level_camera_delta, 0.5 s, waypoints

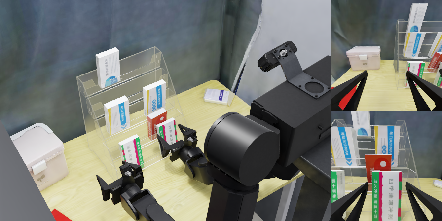R 14 1157 1177, -56 -20 81, 82 -1 57, 88. L -163 1093 944, -60 0 80, 80 -2 60, 89. Camera 1270, 0 67 74, 100 0 0

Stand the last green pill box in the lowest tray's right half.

R560449451482494491501 L500500500500500500502
